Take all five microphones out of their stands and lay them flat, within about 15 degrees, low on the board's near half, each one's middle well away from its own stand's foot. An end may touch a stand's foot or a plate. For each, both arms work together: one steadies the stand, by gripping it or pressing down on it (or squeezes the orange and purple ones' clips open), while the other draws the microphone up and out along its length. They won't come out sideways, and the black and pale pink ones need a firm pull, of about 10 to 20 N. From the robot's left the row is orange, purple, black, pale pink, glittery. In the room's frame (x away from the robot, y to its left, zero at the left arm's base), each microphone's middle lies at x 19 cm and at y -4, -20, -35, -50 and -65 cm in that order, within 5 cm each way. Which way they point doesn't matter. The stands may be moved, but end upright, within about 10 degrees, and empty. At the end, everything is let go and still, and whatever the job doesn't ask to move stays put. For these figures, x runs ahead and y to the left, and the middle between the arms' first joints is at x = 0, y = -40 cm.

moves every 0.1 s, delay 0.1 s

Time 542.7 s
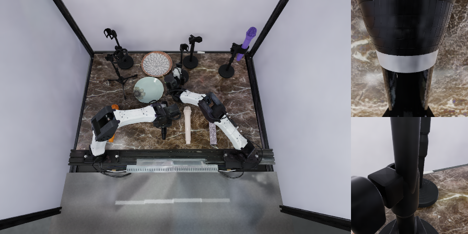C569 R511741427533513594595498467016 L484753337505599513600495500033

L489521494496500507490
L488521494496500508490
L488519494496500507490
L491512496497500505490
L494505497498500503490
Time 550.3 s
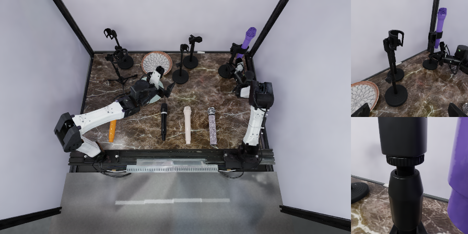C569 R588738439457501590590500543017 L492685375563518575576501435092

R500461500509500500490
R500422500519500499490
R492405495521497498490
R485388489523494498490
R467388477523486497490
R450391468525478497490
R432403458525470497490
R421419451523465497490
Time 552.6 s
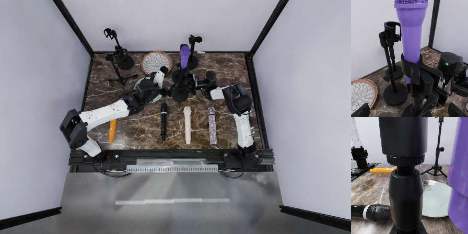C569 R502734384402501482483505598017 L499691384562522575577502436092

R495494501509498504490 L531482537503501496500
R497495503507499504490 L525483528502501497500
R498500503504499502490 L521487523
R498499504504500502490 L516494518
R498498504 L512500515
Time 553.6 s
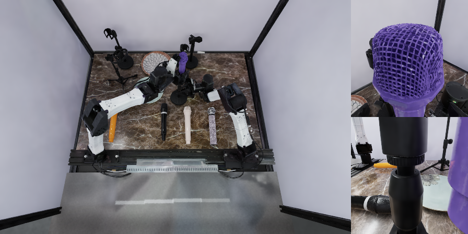C569 R502738384402500480480503598017 L509690395562519576577501436092

R499497503 L502493503
R499497502 L501495503
R499497503
R499497503 L501503501
R500497503 L501503500
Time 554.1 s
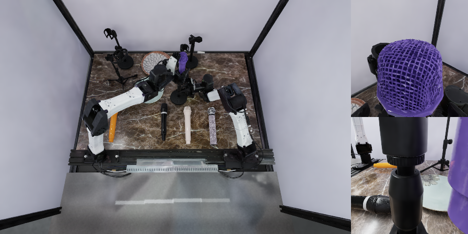C569 R502738384402500480480503598017 L510688396563518575577500436092

R500498502
R500498502
R499498501 L500497499
R500498501 L500497499
R500498500 L500497499
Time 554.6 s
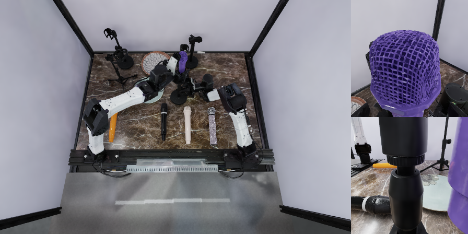C569 R502738385402500481481503598017 L510689396563519575577500436092

L500497499
R500498500 L500497499
R500498500 L500498499
L500498500
L500497500
L500498500
L500498500
L500498500
L500498500
L500498500
L500498500501500500460
L500498500501500499460
L500498500501500499460
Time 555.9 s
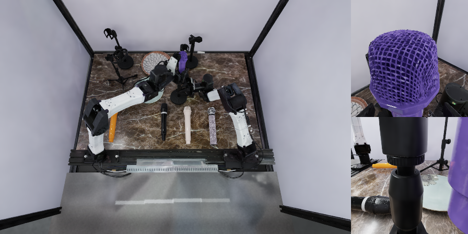C569 R502738385402500481481503598017 L510689396563519575577501436054

L500498500501500499460
L500499499500500500460
L500500499500501500466
L500500499500501500466
L500500499500501500466
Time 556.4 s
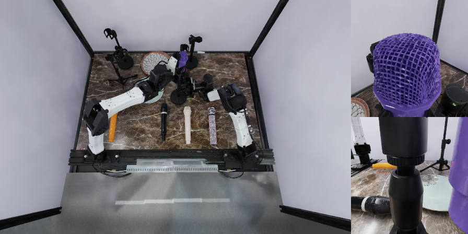C569 R502738385402500481481503598017 L510688396563518576577501436035

R500500499 L499485499501500499490
R500502499499499500490 L498469498502500498490
R501503499498499499490 L497449498503500496490
R501505499497500499490 L496430497505500494490
R501508498495499498490 L495411497507500491490
R501512497493499497490 L493395497510499487490
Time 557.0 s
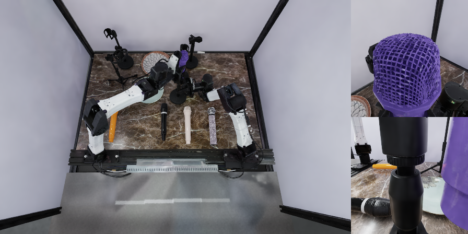C569 R501737384402499481481501598017 L510684396564524573575502434035

R502515497491499496490 L492387497512499485490
R502514495492499497490 L491407495509499489490
R502514495493499497490 L493437495503499494490
R502514494493499497490 L496462497500500498490
R502514494493498497490 L501494501496500502490
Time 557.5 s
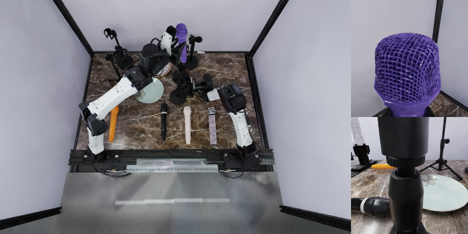C569 R501738385402500482482505598017 L507640394565496576576499435034

R502514494493499497490 L506518505494500505490
R502514494493499497490 L508529506493500507490
R502514494493499497490 L507525506494500505490
R502514494493499497490 L505517504495500503490
R502514495493499497490 L503511502496500502490
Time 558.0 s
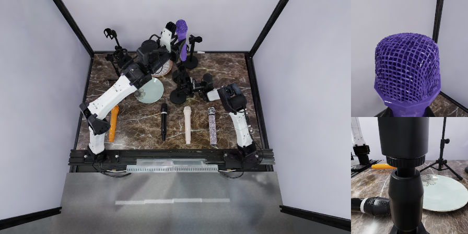C569 R501738385402500482482505598017 L508643395565501576576499435034

R502514495494499498490 L502508502
R502514495494499498490 L502505501
R502513495494499498490 L501503501
R502513495494499498490
R502513496494499497490
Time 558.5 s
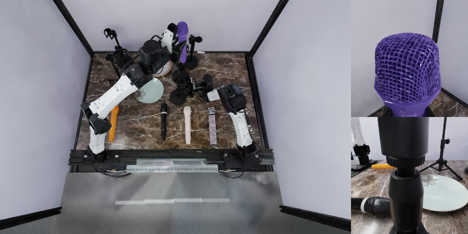C569 R501738385402500482482504598017 L508645396565505576576499435034

R501513496494499497490 L500497499
R501512497494499497490 L500498500
R501512497494499498490 L500498499
R501511498494499498490
R501511498494499498490
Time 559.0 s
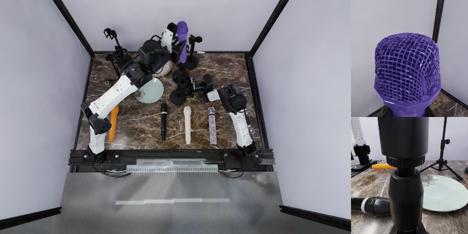C569 R501738385402500482482504598017 L508644395565504576576499435034

R501511498494499498490
R501511498495499498490
R500504499499499499490 L492508496496498502490
R499496500504499501490 L485517493491497505490
R499496500504499501490 L471533486483495509490
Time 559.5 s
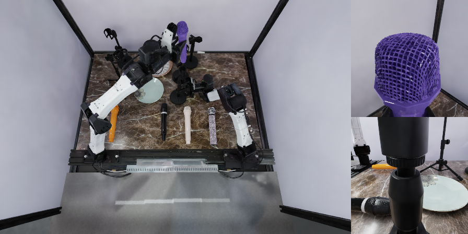C569 R502738385402500482482504598017 L508647396565507576576498435034

R500497500504499501490 L457540477477493511490
R500497500504499501490 L444541468474491512490
R500497500504499501490 L437540464472489511490
R499497500503499501490 L437549464470488511490
R499497500503499501490 L439569465466487515490
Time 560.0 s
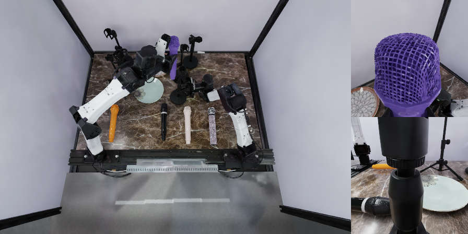C569 R502738385402500482482504598017 L495661385558535574581489442034

R499497500 L442583467464487517490
R500498501 L442584467465486517490
R500497501 L440579464466486516490
R500497501 L440572461467485514490
R499497501 L442567459467486513490
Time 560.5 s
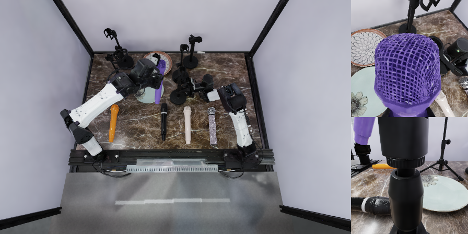C569 R502738384402500481481504598017 L478691374537573558590486460034

R499497501 L444566457467486513490
R499497501 L446568456467486513490
R499497502 L446570454466486514490
R499497502 L447570453466486514490
R499497502 L448569453466486514490
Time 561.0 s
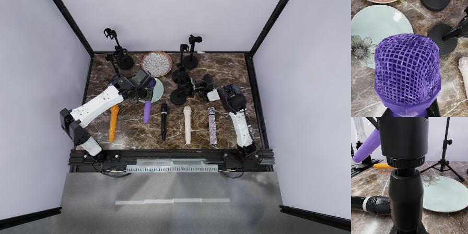C569 R502738384402500480480503598017 L460719360516595527598489482034

R500497503 L451569454468486513490
R500497503 L453572454468487513490
R500497502 L461569460473490512490
R499498501 L469565467477492510490
R499497501 L480553476485495507490
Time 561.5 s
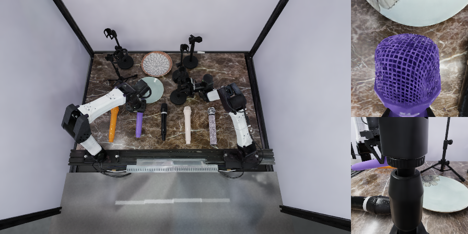C569 R502738384402500480480503598017 L448741348502600500600498496034

R499497502 L486543483490496504490
R500498502 L489533488494497503490
R500498502 L490527490495498502490
R500498502 L489519491495498503490
R499498501 L489513490495498503490
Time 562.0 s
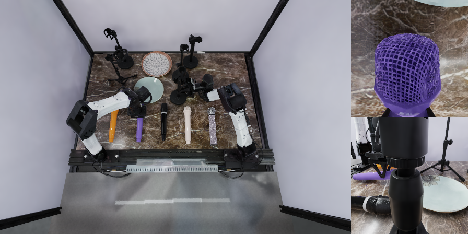C569 R502738384402500480480503598017 L448752347502600496600498498034

R499498501 L488509489495499504490
R499498501 L487509489495499504490
R500498502 L486509489495499505490
R500498502 L487509489494499504490
R500498502 L487508489495499504490
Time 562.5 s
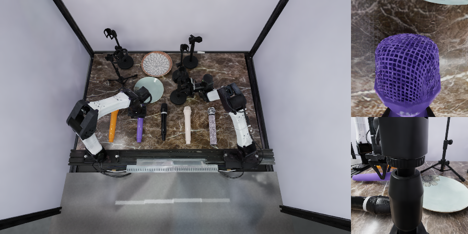C569 R502738384402500480480503598017 L447753346503600495600497499034

R500498501 L490505492496499504490
R500498501 L493503494497500503490
R500498501 L494502495498500503490
R500498501 L494502495498500503490
R500498501 L494502495498500503490
R500498501 L494502495498500503490
R500498501 L494502495498500503490
R500498500 L494502495498500503490
L494501495498500503490
L495501496498500503490
L495501496498500503490
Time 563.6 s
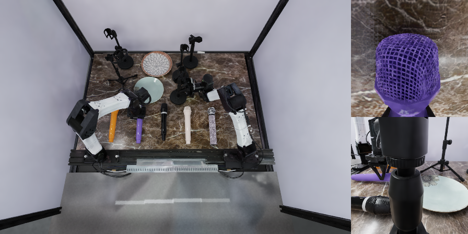C569 R502738385402500480480503598017 L446754345502600493600498500034

L495502496498500503490
L495501496498500503490
L495501496498500503490
L495501496498500503490
L495501496498500503490
L495501496498500503490
L495501496498500502490
R502504499499500499540 L497496497499500502540
R503509498496500498540 L498491499500500501540
R503509498496500498540 L498491499500500501540
R503509496496499498540 L503491503502500498524
R502509496496499498537 L506491507503500497519
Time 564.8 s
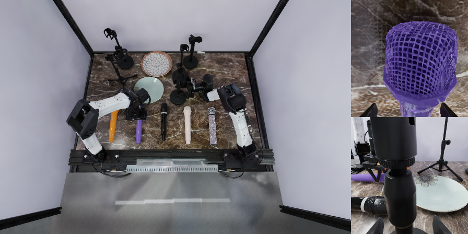C569 R501738385402500481481503598070 L444754343498599489600502500081

R502508495496499498523 L507491508504500496512
R502508495496499498500 L508492509504500496500
R502509495496499498500 L508492509504500496500
R507496497498499499500 L507485509504500497500
R511483500500499500500 L506479508503500497500
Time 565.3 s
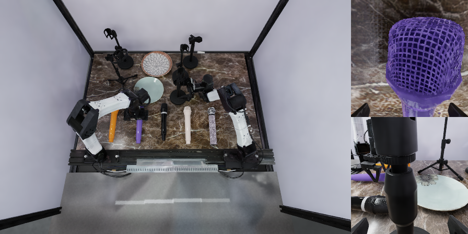C569 R502739384402500481481505598093 L444754343498599489600502500092

R524473503 L505464509503500498500
R536463507503498501500 L504451509503500498500
R540460507504498501500 L502447507
R538465505503497501500 L500449504
R524477498500496500500 L497465500
